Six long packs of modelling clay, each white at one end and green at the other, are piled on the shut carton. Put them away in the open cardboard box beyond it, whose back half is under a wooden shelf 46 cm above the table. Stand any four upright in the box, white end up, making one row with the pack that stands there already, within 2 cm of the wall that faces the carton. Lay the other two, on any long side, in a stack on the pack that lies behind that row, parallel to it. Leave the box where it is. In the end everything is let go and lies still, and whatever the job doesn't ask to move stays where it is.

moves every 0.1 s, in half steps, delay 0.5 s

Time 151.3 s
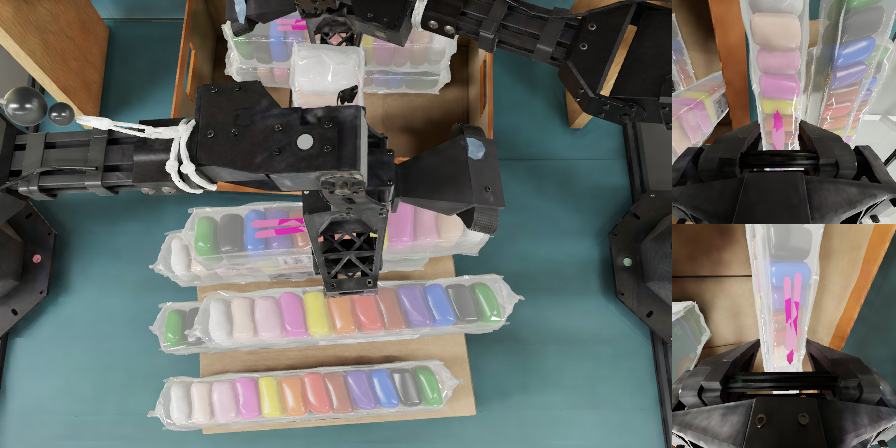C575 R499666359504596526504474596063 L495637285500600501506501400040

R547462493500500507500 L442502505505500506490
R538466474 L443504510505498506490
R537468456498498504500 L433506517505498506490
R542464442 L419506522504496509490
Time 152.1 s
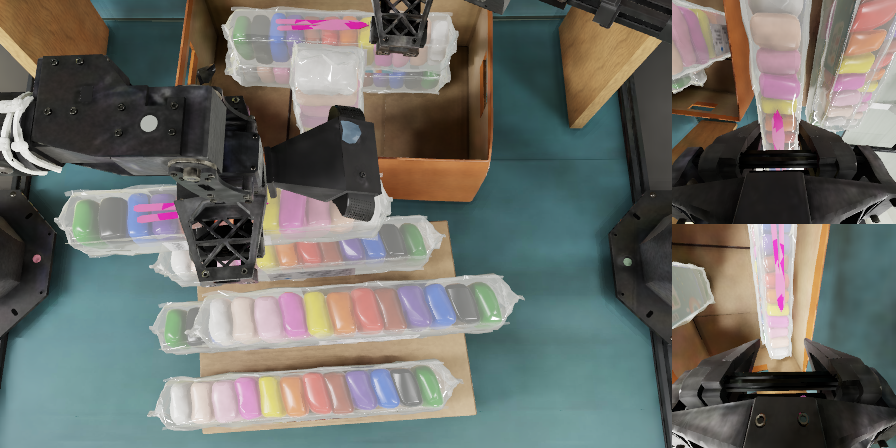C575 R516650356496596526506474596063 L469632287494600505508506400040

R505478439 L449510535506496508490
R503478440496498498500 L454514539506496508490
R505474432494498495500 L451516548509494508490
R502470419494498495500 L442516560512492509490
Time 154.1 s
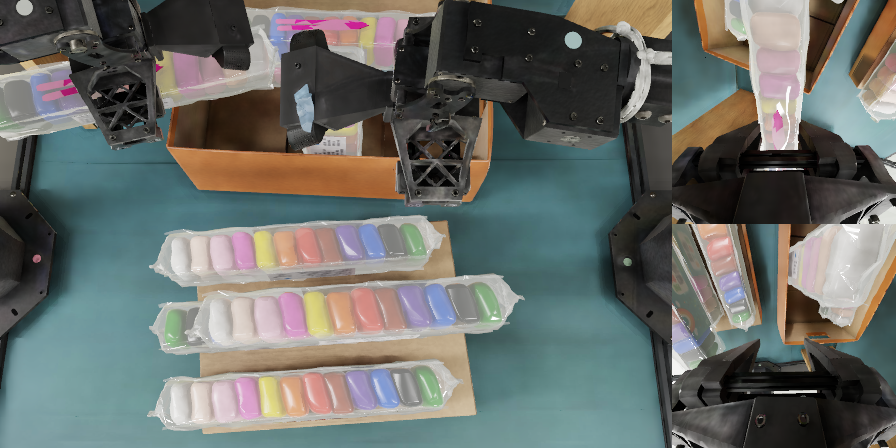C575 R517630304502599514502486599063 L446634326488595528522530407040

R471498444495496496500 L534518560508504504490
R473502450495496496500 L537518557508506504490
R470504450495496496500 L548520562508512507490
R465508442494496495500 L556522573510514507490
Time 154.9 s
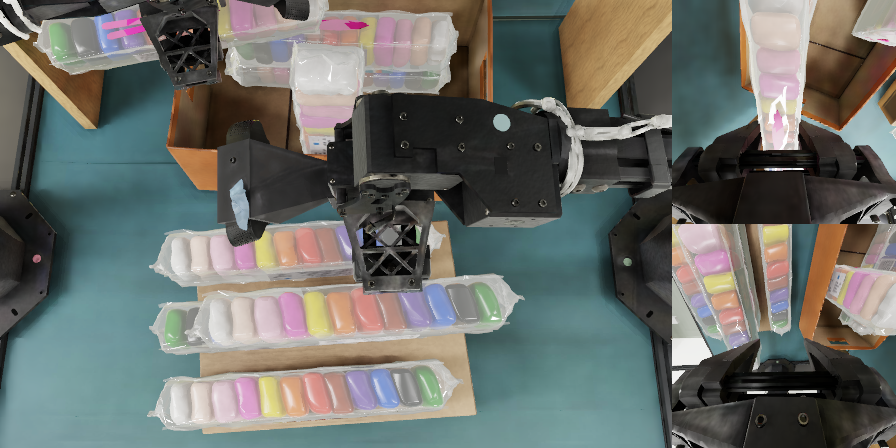C575 R507629285508599507497493600063 L460637345490592539515540409040

R481508464 L546516543504512505490
R484508467498496497500 L552516534500510503490
R482506469 L564516530496510501490
R481510467496498498500 L577518528493512500490
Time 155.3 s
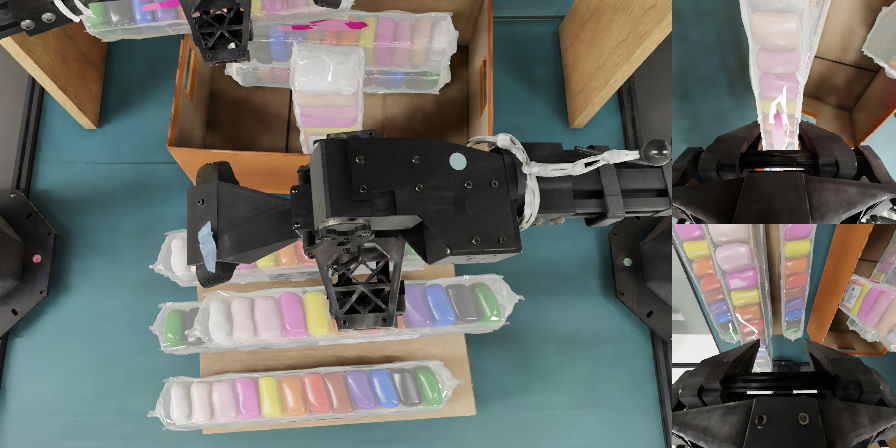C575 R503631278510599505495496600063 L468639352492590542508543410040

R484508467 L575522514486510498490
R488506474 L565526504483506497490
R492502479497498500500 L554524500482504496490
R493502483 L543520501486502498490
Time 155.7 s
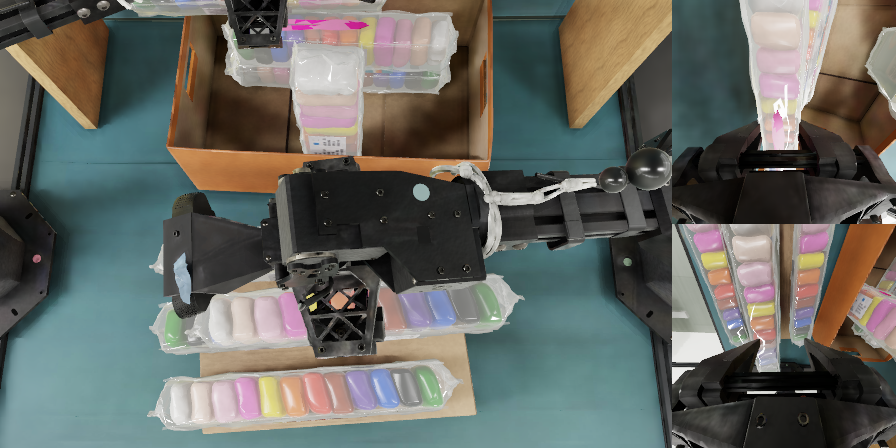C575 R499633273512599504494497600063 L479640357496590543500543410040

R496500488 L530522500486500498490
R498498491 L520524500484500499490
R500498490 L514526502486500501490
R500498490 L511522505487500499490
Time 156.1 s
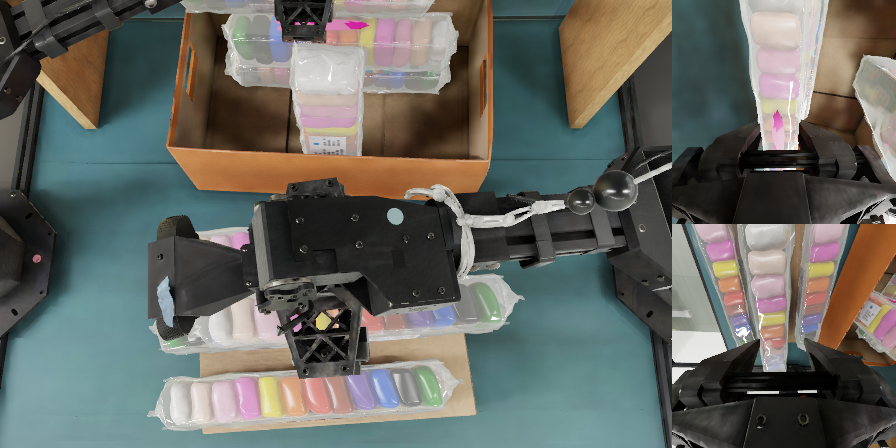C575 R497634269512599502493499600063 L491642357500594535496535406039

R500498490 L509520506490498500490
R501498494 L510520503490500500490
L510522503490500500490
L508518504490500500490
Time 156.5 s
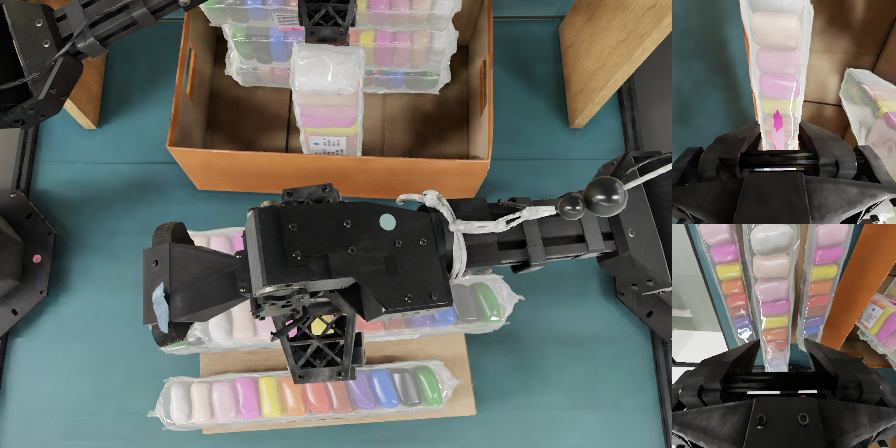C575 R496634268512599502493499600063 L495645356501596526496526404039

L503512508
L499508508
L499508508
L497508510
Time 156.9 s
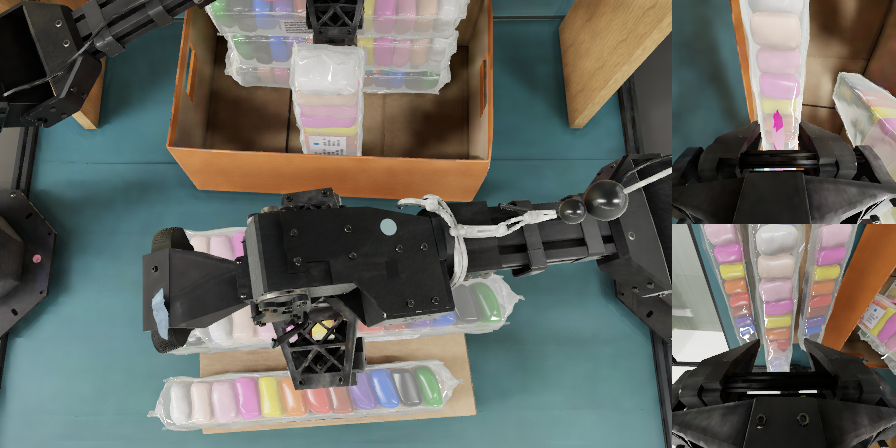C575 R496634267512599501492499600063 L497647355502598520497520402040

L499508508
L499504506
hold
hold
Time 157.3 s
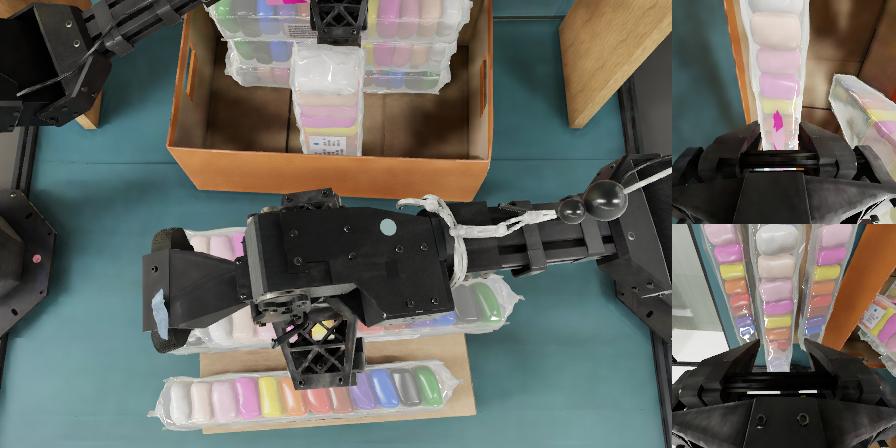C575 R496634267512599501492500600063 L498648354502598518497518402040

hold
hold
R492506496 L502502503
R484512492 L505506506502500499490
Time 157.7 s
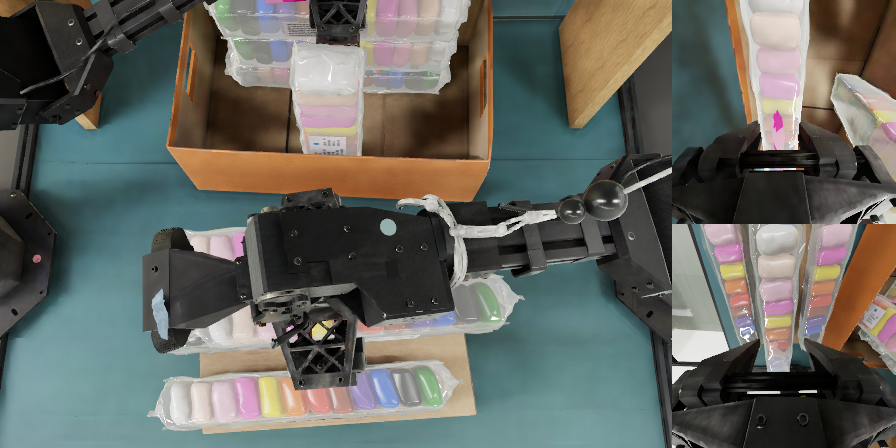C575 R496634267512599501492500600063 L497649356502598518497518402040

R473532490 L505512511
R466548488500502500500 L506516515503500498490
R472562489 L503522515
R477570492 L500526510
R491552494 L495522504
R499532498 L496514501
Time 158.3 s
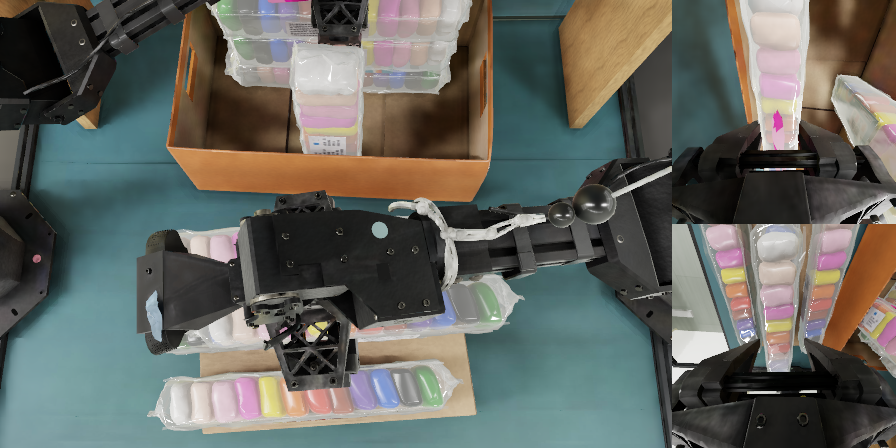C575 R494637267512599501492500600063 L498650356502598518497518402040

R503516498 L494506499
R506510498 L494506499
R506510498500500497460 L493502500500498500526
R506508498500500497460 L492496499500498500526
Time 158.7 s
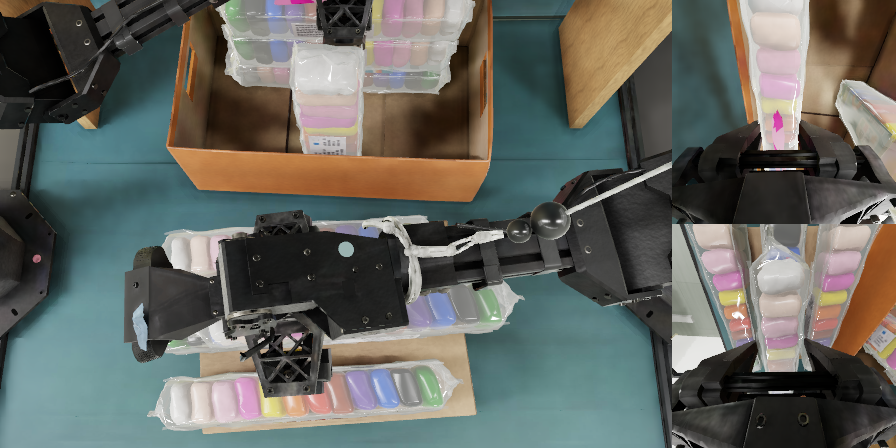C575 R489646266510599501493500600063 L500654358504598519496519402040

R506502498500500497460 L492494499500498500521
R506500498500500497460 L493488498
R509488498500500497461 L493476498
R509476498500500500461 L494464495
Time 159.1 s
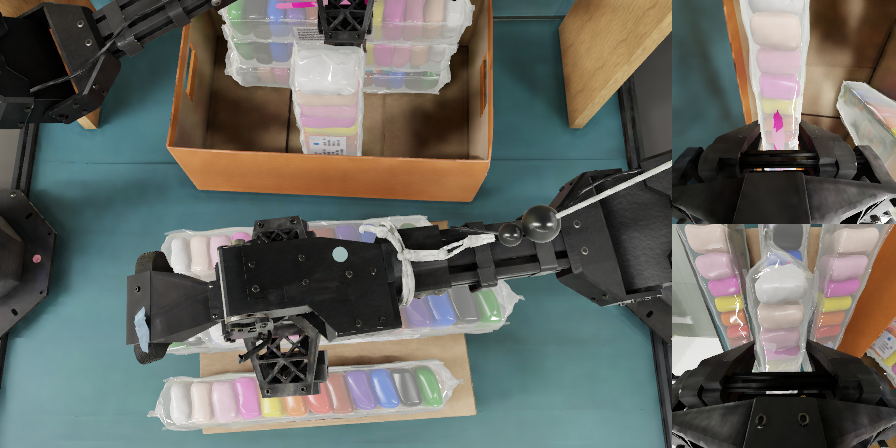C575 R489648266511599501493500600050 L500655358504598519496519402042

R508448504499498508461 L496442491500500497500
R507426510496498518490 L498426487500502497500
R509408526493496530490 L504440485500514493500
R510398540491494542490 L510464480497524490500
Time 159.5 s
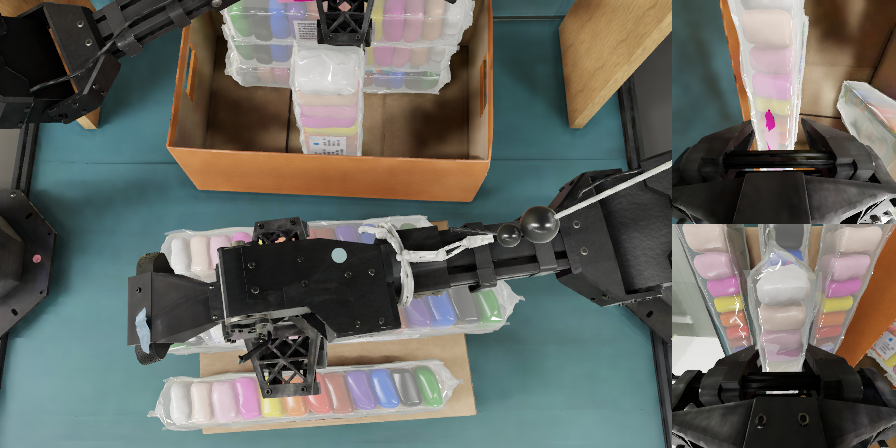C575 R489648266512599501493500600039 L499656358503598519496519402063

R508422541494496532490 L509478486497520490500
R509436553494498529490 L505482486496522488500
R514442559494496532490 L502490486498526487500
R512442561494496532490 L500492490498524487500
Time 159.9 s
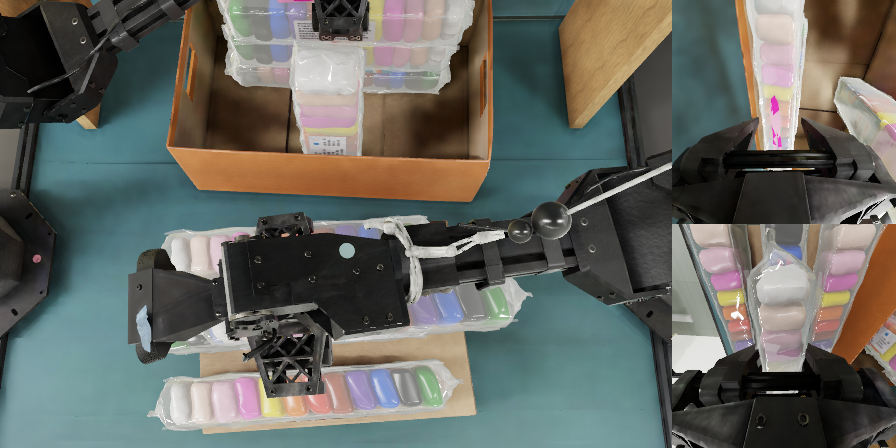C575 R490642266506600500491501600039 L499646357505598519494519402063

R517440567495498534490 L494492492498524487500
R521446569495498534490 L488494491498528487500
R523448565495496534490 L487494492499526486500
R527450567496498535490 L481494491499526486500
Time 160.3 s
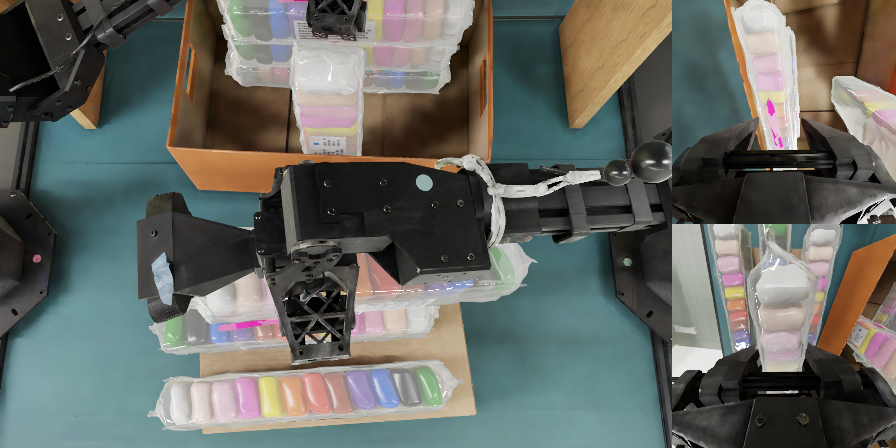C575 R491631273487599495487503599039 L501645355515598516480518404063

R531450566496498535490 L475494489501528484500
R531454559495498534490 L473496487501526487500
R534458560496500535490 L466498488503528488500
R537460560497500537490 L460500482506530488500
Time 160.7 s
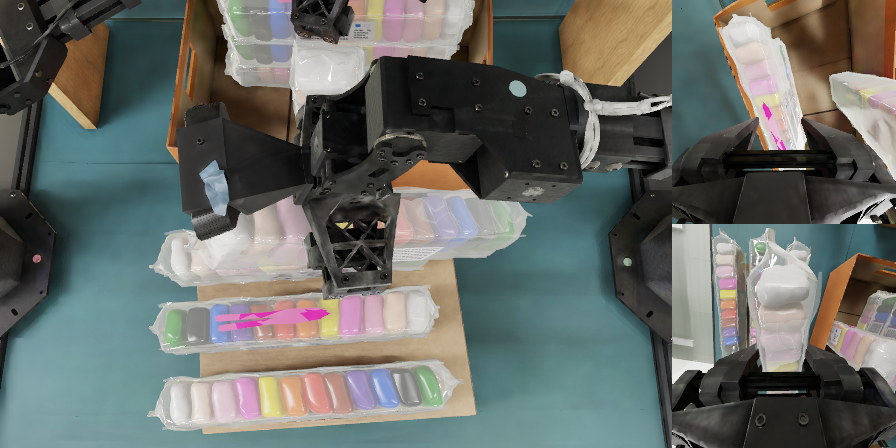C575 R493623285469595491484504599039 L500645354524596512465520409063

R532466551498500531490 L463500483506526491500
R535470554498502534490 L455500476507528492500
R539472556498502538490 L445506469508532494500
R530478545498504531490 L454504474505524496500
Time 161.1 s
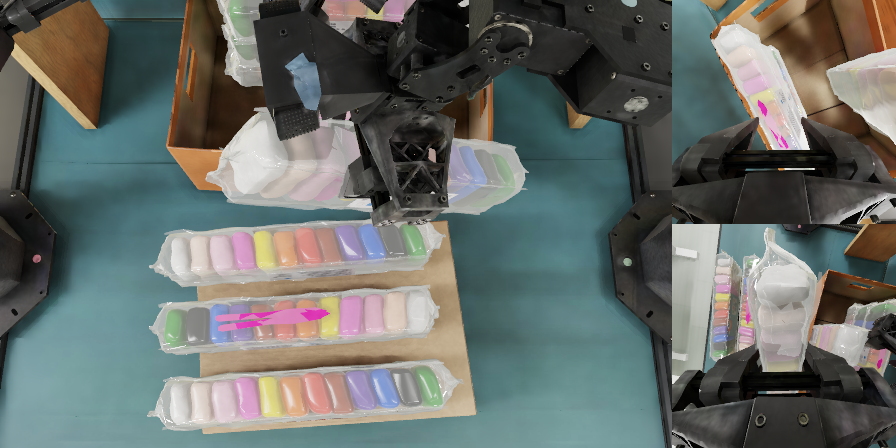C575 R498616295451587489481503598039 L496644353534594509450526417063

R532484546498506534490 L449506468506526498500
R534490547498504538490 L439512458510532500500
R537502554498506544490 L434512444512538503500
R538512559497510547490 L433512440514540505500
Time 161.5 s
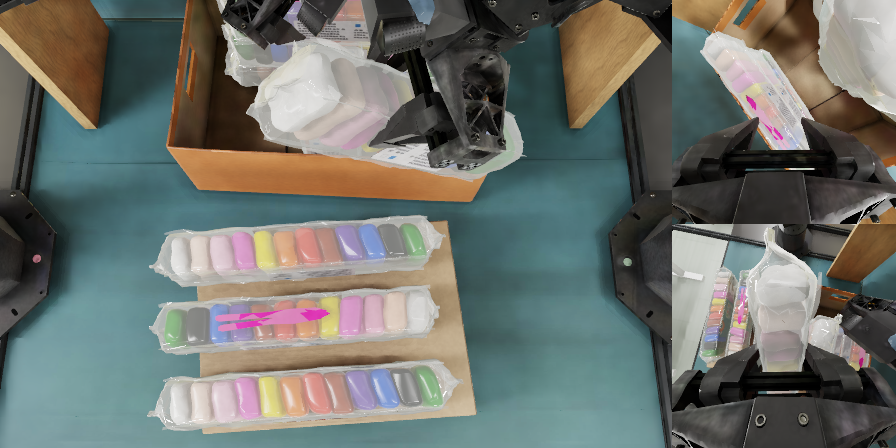C575 R503610303437576488480499598039 L490644351540591508438533429063

R532536546494512542490 L441512434512542506500
R526550538490514540490 L450512428510542507500
R517566530488516534490 L462508424512542509500
R513572525487518529490 L468506422512544509500
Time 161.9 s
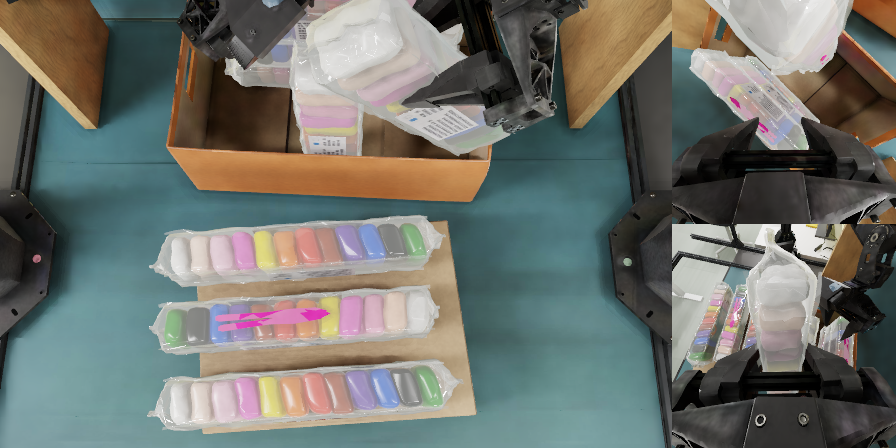C575 R511607312419558489481492598039 L480643345543590507424540449063

R510578520485516523490 L475504422512544509500
R508578514484516522490 L479504424512544509500
R500580510483516517490 L488504422512544509500
R496582508482514513490 L494504420510544510500
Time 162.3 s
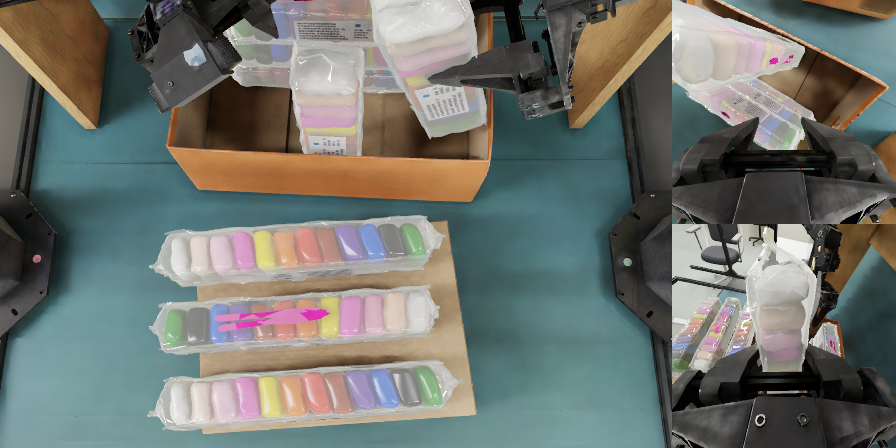C575 R516614319407536493488488599039 L471642336542590506413542475063

R491578502482512509490 L500506418510544510500
R488574494482508509490 L502508419513544511500
R488562491483506507490 L507512415513546511500
R488554491485506506490 L510512413513546511500
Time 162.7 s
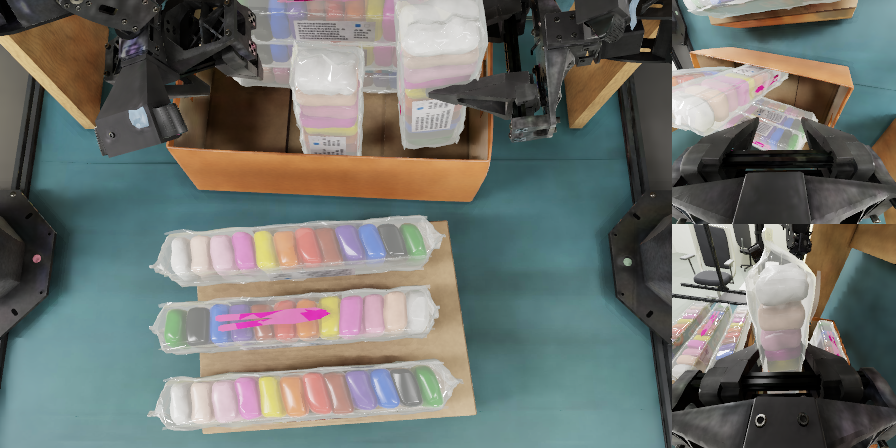C575 R517624321403522499496489599040 L468639325542591504409542501063

R491546494488504504490 L515514412513544511500
R494538495490504503490 L518514413513544508500
R496528495493502500490 L514516438508530507500
R499518496494500499490 L514520438509528508500
